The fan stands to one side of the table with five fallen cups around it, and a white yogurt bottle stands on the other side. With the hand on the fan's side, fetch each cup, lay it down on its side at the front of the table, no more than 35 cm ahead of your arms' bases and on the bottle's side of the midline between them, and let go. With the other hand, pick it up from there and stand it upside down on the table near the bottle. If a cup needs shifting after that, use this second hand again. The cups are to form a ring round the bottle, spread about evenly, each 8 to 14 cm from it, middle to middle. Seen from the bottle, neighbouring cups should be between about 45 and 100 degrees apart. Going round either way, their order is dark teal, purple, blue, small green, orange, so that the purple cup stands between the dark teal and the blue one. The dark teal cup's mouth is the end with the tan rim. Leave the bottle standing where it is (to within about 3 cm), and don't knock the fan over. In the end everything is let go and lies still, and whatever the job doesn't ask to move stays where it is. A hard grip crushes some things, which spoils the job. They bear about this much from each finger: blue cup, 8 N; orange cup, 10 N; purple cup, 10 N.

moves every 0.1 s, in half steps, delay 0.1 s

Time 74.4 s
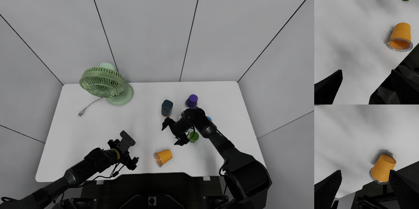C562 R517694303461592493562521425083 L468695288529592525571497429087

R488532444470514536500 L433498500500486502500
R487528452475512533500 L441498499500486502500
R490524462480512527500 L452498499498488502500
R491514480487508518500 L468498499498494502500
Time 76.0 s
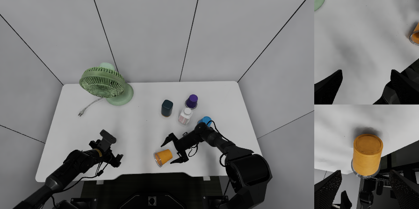C562 R513705285433570475546513412083 L450695290523593529580499440087

L495498493
L495498495
L497498495
hold
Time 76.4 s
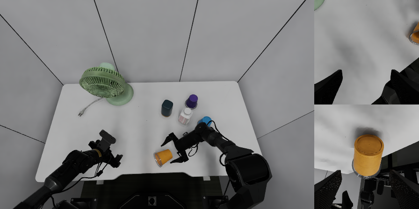C562 R513705286432569476545514412083 L449695289523593529580498440087

hold
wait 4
R496508497495502493500
R494518497490502484500
R488538496487504478495
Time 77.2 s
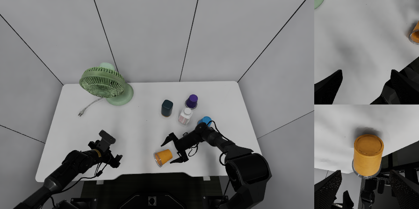C562 R513705286432569475544512411083 L449695289523593528580498440087

R484554498487504476495
R484558500492502483495
R483552504500502490495
R487538506505500495495
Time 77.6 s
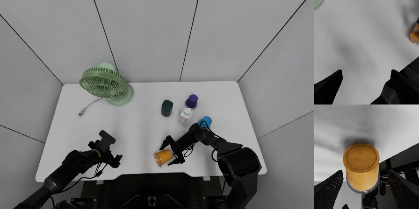C562 R511713283438572469544499410077 L449695289523593528580498440087

R487528508507500497500
R491518507507500497495
R493512505505500497495
R495508505504500499495
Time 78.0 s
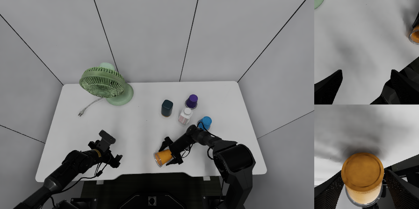C562 R510717283439573469544498410070 L449695289523593528580498440087

R495508503
R495506503504500499495
R497506506505500497495
R497506504505500497495
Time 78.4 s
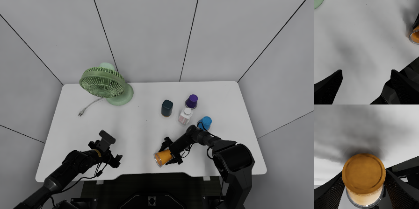C562 R510718283439573469544499410064 L449695289523593528580498440087

R497506504505500497495
R498492502502500498495
R498480502
R500456502
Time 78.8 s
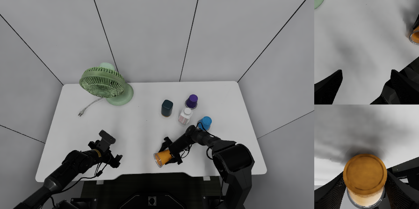C562 R509718283439574470544499410060 L449695289523593528580498440087

R499434504502500498508
R500444500
R500464498
R498482498
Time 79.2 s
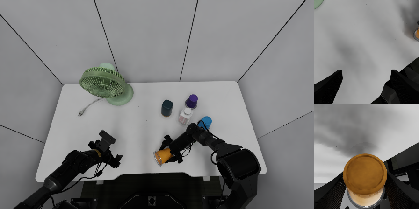C562 R509711284440575472543500410060 L449695289523593528580498440087

R498486500
R498486500
R498488500
R500490500
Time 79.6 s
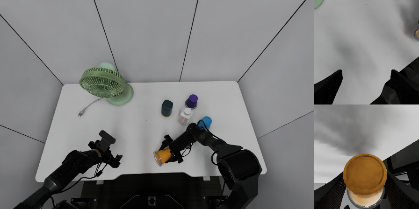C562 R509710284440575471543500410060 L449695289523593528580498440087

R500494498
hold
hold
hold
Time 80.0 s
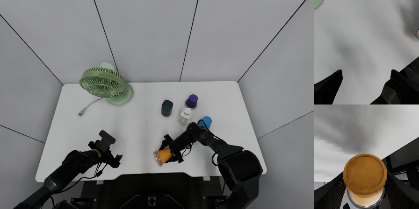C562 R509709284440575471544500410060 L449695289523593528580498440087

hold
R503494507510498500500
R506486513522498501500
R511482522535496499500
R516484529545494497500
R517488533551494496500
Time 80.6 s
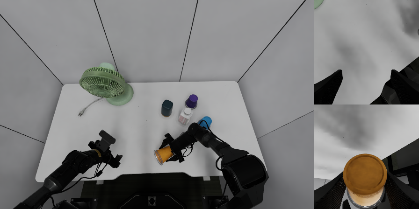C562 R510706286440577478545510411060 L449695289523593528580498440087

R519492535553492494500
R521494537553492494500
R520496539552492492500
R520496539552494490500
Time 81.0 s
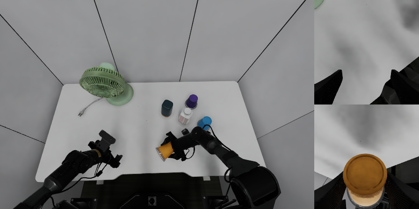C562 R513704291442581498550533420060 L449695289523593528580498440087

R520496539552494490500
R520496539554494488500
R520496541555494486500
R520494543553494484500
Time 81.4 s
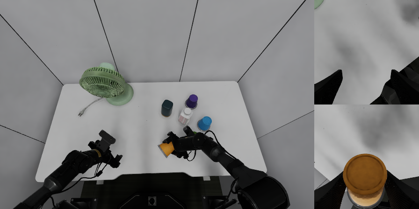C562 R515703296446582517556550434060 L449695289523593528580498440087

R522492544551494481500
R522492544550496479500
R522492544550496477500
R522494542548496475500
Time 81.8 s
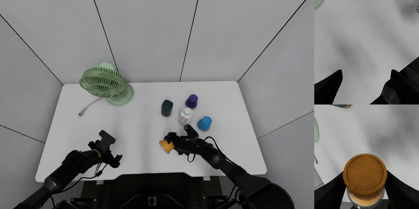C562 R518702301452580536564560452060 L449695289523593528580498440087

R524494542547496471500
R526494542545498466500
R526494542544500464500
R526494540540500460500
